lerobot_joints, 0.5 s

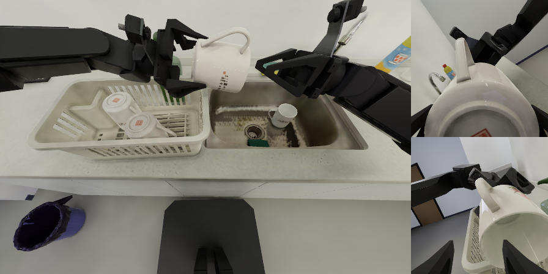R joints -43 54 50 -109 -99 40 21, 457 -96 265, 2 99 13, 94 2 -34, 46. L joints 87 -44 -101 100 41 -26 41, 494 26 253, -18 -98 7, -84 12 -53, 90. Torso joints 78. Base. Camera 220 24 413, 51 -1 -86, -2 -100 0
{"right_j1.pos": -43.2, "right_j2.pos": 53.9, "right_j3.pos": 49.8, "right_j4.pos": -108.7, "right_j5.pos": -99.4, "right_j6.pos": 40.3, "right_j7.pos": 20.9, "right_grip.pos": 46, "left_j1.pos": 87.4, "left_j2.pos": -44.1, "left_j3.pos": -101.5, "left_j4.pos": 99.6, "left_j5.pos": 40.7, "left_j6.pos": -25.7, "left_j7.pos": 40.7, "left_grip.pos": 90, "t1.pos": 78.1, "forward.pos": 0.0, "left.pos": 0.0, "turn_left.pos": 0.0}

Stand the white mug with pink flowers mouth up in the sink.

{"right_j1.pos": -43.1, "right_j2.pos": 53.8, "right_j3.pos": 49.7, "right_j4.pos": -108.9, "right_j5.pos": -99.3, "right_j6.pos": 40.2, "right_j7.pos": 20.9, "right_grip.pos": 47, "left_j1.pos": 87.5, "left_j2.pos": -43.9, "left_j3.pos": -100.8, "left_j4.pos": 99.2, "left_j5.pos": 40.9, "left_j6.pos": -25.7, "left_j7.pos": 41.0, "left_grip.pos": 49, "t1.pos": 78.1, "forward.pos": 0.0, "left.pos": 0.0, "turn_left.pos": 0.0}
